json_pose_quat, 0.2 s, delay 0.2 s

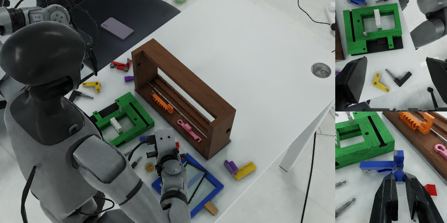R 229 -70 28, 47 73 -49, 84 -54 0, 13. L 175 183 148, -18 -55 -82, -95 33 -1, 79. Camera -168 -475 1054, 40 38 -84, 69 -72 0
{"right": {"position": [0.229, -0.070, 0.028], "rotation": [0.243, -0.757, -0.416, -0.441], "gripper": 0.013}, "left": {"position": [0.175, 0.183, 0.148], "rotation": [0.245, 0.553, -0.776, 0.178], "gripper": 0.079}}

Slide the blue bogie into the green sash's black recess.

{"right": {"position": [0.227, -0.066, 0.077], "rotation": [0.237, -0.746, -0.434, -0.447], "gripper": 0.000}, "left": {"position": [0.176, 0.184, 0.149], "rotation": [0.244, 0.553, -0.776, 0.179]}}
